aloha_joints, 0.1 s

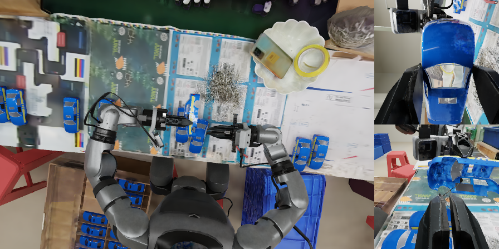R joints -37 -49 54 16 58 -28 65, 231 -34 140, -7 100 -5, 100 7 0, 5. L joints -47 51 -36 31 61 -79 29, 251 36 143, 0 -100 -9, -11 9 -99, 48. Camera 363 53 804, -18 -2 -98, 12 -99 0
[-0.817, 0.886, -0.631, 0.546, 1.064, -1.375, 0.505, 0.60, -0.647, -0.859, 0.935, 0.282, 1.012, -0.490, 1.133, 0.07]

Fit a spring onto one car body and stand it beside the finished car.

[-0.838, 0.876, -0.657, 0.547, 1.050, -1.363, 0.532, 0.04, -0.658, -0.853, 0.923, 0.256, 1.025, -0.490, 1.118, 0.00]
